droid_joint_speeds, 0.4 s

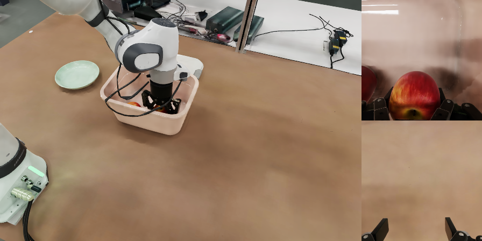R joints 7 4 -10 -83 1 90 -3, 585 -546 484, 6 0 -100, 1 -100 0, 87. L joints -33 18 -10 -131 -3 140 -41, 361 184 56, -15 0 -99, 2 -100 -1, 67. Camera -137 -78 728, 59 22 -78, 36 -93 1

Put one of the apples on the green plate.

[0.00, 0.00, 0.00, 0.00, 0.00, 0.00, 0.00, 0.01, 0.06, -0.36, 0.03, 0.19, -0.03, -0.56, 0.05, 0.69]
